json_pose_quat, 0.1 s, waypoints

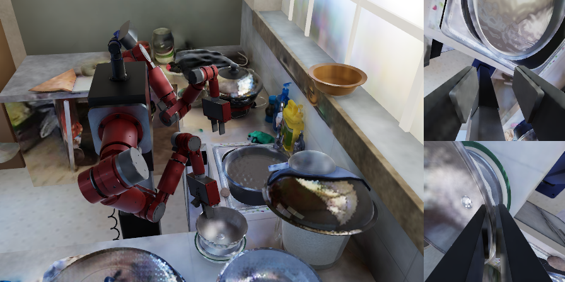R 277 -264 133, 15 -32 -94, -39 85 -35, 4. L 384 193 197, 8 -19 -98, 50 -84 20, 40. Camera 153 -1248 1134, 11 82 -56, 99 -14 0
{"right": {"position": [0.277, -0.264, 0.133], "rotation": [0.039, -0.212, 0.961, -0.173], "gripper": 0.004}, "left": {"position": [0.384, 0.193, 0.197], "rotation": [0.101, 0.959, 0.263, 0.014], "gripper": 0.040}}

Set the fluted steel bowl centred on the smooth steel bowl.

{"right": {"position": [0.275, -0.265, 0.110], "rotation": [0.037, -0.213, 0.961, -0.174], "gripper": 0.000}, "left": {"position": [0.384, 0.194, 0.197], "rotation": [0.100, 0.960, 0.260, 0.013]}}
